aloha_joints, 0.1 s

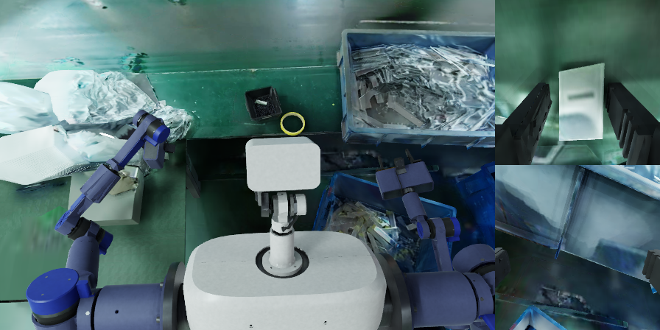R joints -84 68 107 -133 20 28 -10, 437 -435 95, 93 -1 -37, 10 -95 29, 82. L joints -1 73 -40 -76 -42 97 54, 510 355 10, 0 1 -100, -100 8 0, 32. Camera 14 59 1218, 35 -1 -94, -4 -100 -1
[-0.010, 1.275, -0.698, -1.332, -0.734, 1.700, 0.950, 0.40, -1.466, 1.191, 1.875, -2.315, 0.353, 0.481, -0.180, 1.00]

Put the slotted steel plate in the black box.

[-0.009, 1.276, -0.698, -1.331, -0.733, 1.698, 0.949, 0.00, -1.466, 1.191, 1.875, -2.315, 0.353, 0.481, -0.180, 1.00]
